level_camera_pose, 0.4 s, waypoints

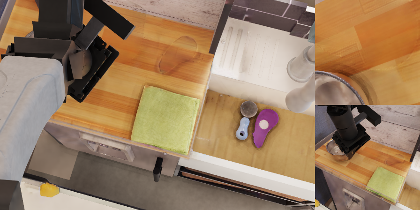R -150 723 230, 4 93 36, 79 19 -59, 42. Camera 769, 0 97 25, 100 0 0
R463681308504593536579519441042

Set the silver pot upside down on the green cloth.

R463683309503593537579520443042
